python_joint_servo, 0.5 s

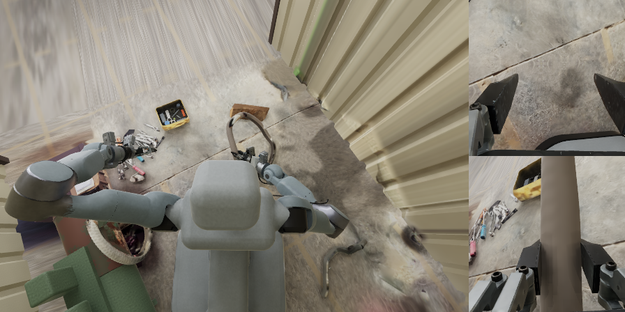R joints -66 47 -11 106 60 -13 -1, 395 -12 235, 55 69 -47, 48 -72 -50, 33. L joints 66 52 18 -118 -134 19 29, 315 408 445, 35 -33 -88, 13 -91 39, 70. Camera -47 -21 1514, 31 1 -95, 2 -100 0
right.servo_j([-1.151, 0.816, -0.198, 1.856, 1.048, -0.232, -0.020])
right.gripper.move(0.033)
left.servo_j([1.150, 0.900, 0.310, -2.062, -2.332, 0.335, 0.501])
left.gripper.move(0.070)

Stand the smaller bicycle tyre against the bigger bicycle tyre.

right.servo_j([-1.111, 0.880, -0.252, 1.863, 1.002, -0.216, -0.091])
right.gripper.move(0.000)
left.servo_j([1.279, 0.819, 0.089, -1.966, -2.399, 0.394, 0.455])
